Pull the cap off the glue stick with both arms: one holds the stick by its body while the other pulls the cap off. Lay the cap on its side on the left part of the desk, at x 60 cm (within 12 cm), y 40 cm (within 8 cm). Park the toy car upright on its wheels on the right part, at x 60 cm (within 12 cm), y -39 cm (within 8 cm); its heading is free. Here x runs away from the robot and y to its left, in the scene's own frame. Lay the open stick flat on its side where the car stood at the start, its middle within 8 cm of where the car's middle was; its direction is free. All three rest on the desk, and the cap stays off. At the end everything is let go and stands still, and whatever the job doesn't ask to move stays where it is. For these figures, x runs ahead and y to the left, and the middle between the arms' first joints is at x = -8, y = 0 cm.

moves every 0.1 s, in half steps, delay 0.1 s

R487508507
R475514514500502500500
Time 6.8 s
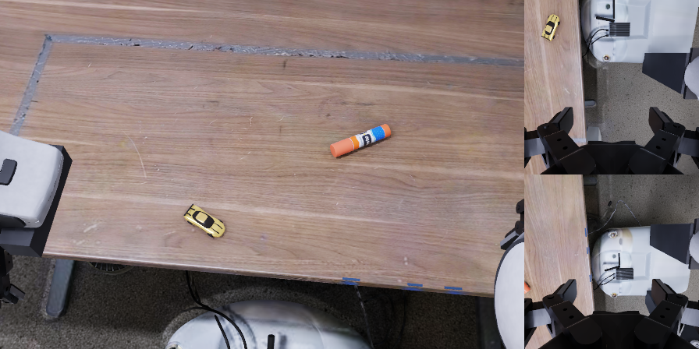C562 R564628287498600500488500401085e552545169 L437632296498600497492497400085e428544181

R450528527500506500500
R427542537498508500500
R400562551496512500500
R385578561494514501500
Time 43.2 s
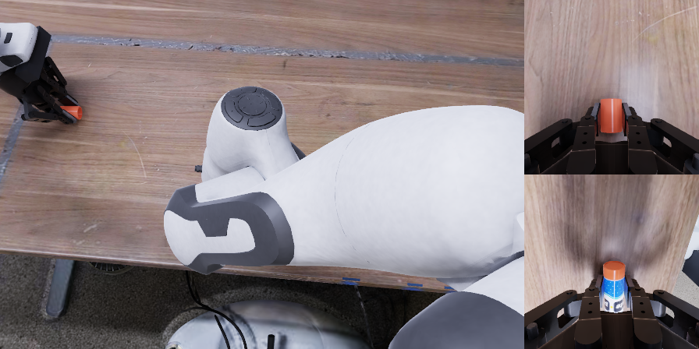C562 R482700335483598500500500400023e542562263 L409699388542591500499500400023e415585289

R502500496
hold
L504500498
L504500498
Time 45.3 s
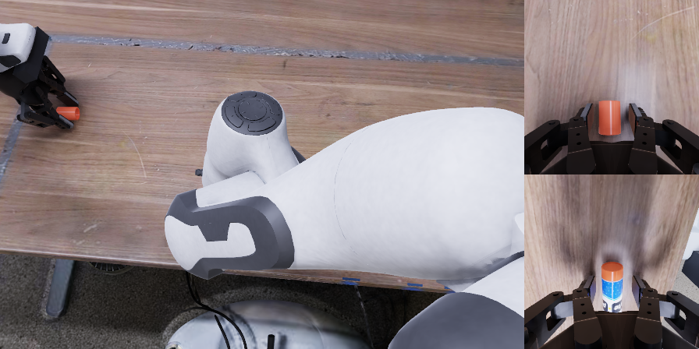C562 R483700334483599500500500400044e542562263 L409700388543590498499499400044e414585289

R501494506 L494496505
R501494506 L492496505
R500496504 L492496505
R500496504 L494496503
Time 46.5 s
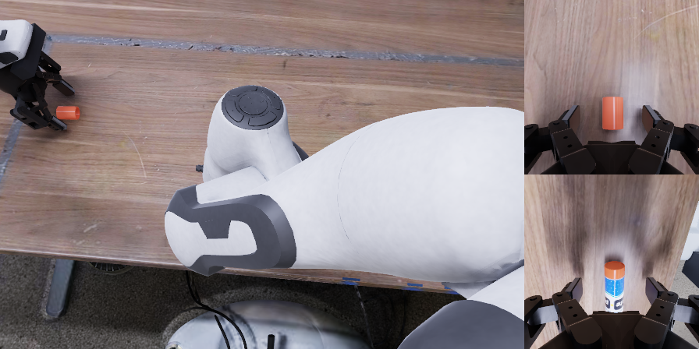C562 R484697335484599500500500400078e542560261 L407698389542591500500500400076e414584288

R502412496 L485408489
R499414492 L487410485
R501422488 L488418483
R501440486 L492438481494504501500
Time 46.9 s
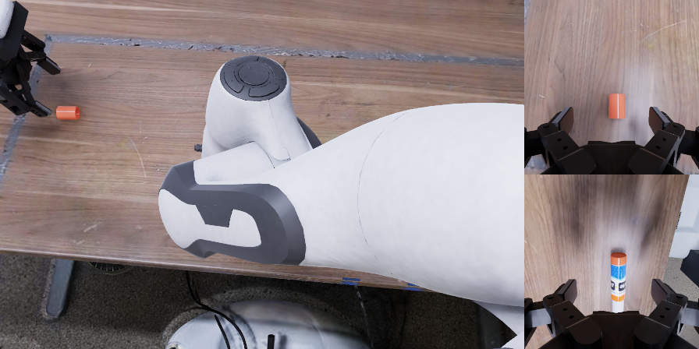C562 R485685336484599501499501400085e544555255 L405686390543590503501502400085e413580286

R499458484 L494456480494504501500
R497478484 L496476480494504501500
R495492484 L498488482494504503500
R495500484496496504500 L498496482494504503500
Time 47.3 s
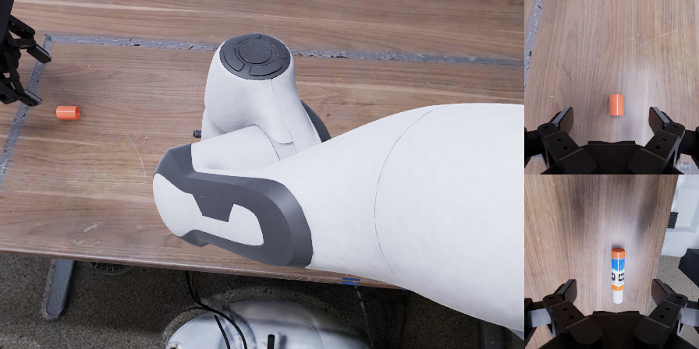C562 R485678336485599501499501400085e544552251 L404679390543590503501502400085e413577284

R493502485496496504500 L498498482494504503500
R495502488 L498496482494504503500
R497500494 L498496482494504503500
L501496486494502501500
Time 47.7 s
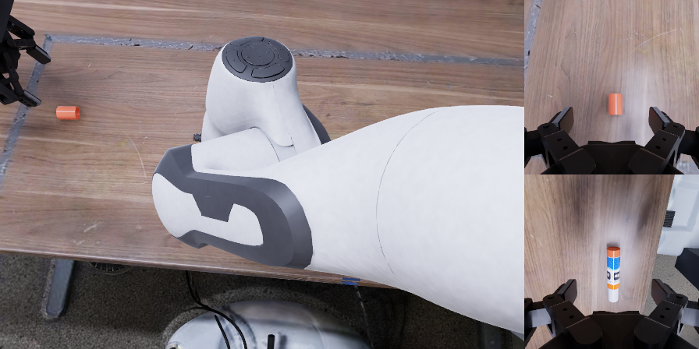C562 R485679334483599499500499400085e545551251 L404679390543590502501502400085e413576284

L501494490
L499496494
hold
hold
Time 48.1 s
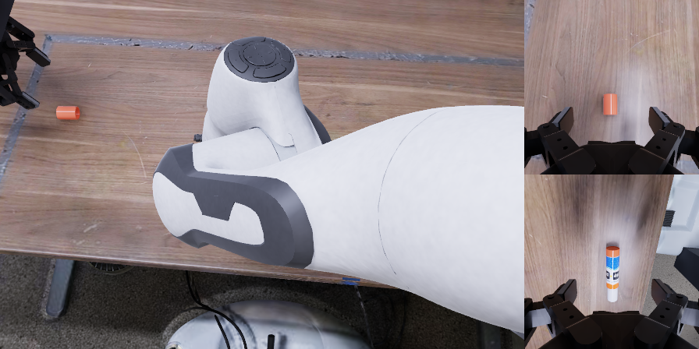C562 R485679334483598499500499400085e545551251 L404679388543590499500499400085e413576284

hold
hold
hold
hold
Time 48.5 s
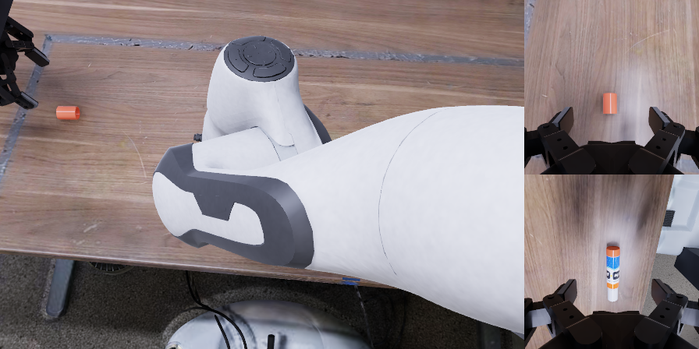C562 R485678334483598499500499400085e545551251 L403679388543590499500499400085e413576284

hold
hold
hold
hold
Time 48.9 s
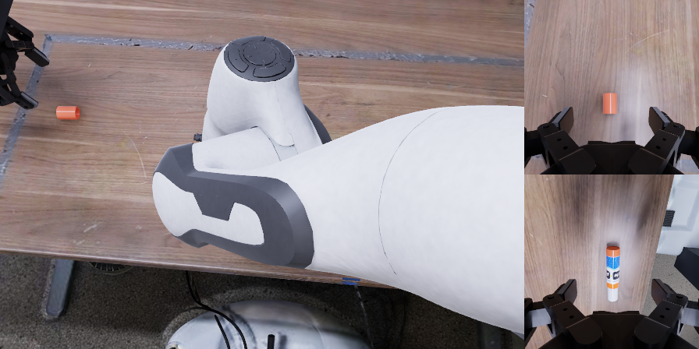C562 R485678334483598499500499400085e545551251 L403679388543590499500499400085e413576284

hold
hold
hold
hold
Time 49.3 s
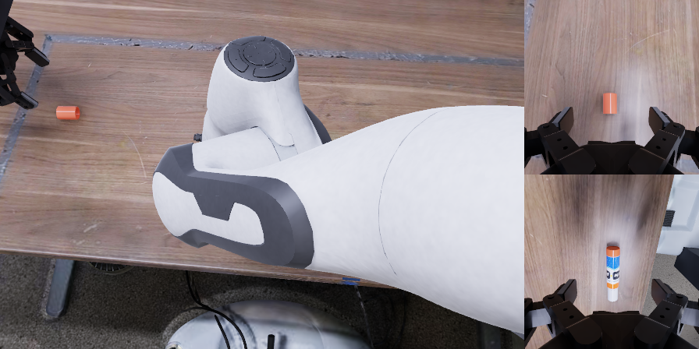C562 R485678334483598499500499400085e545551251 L403679388543590499500499400085e413576284

done
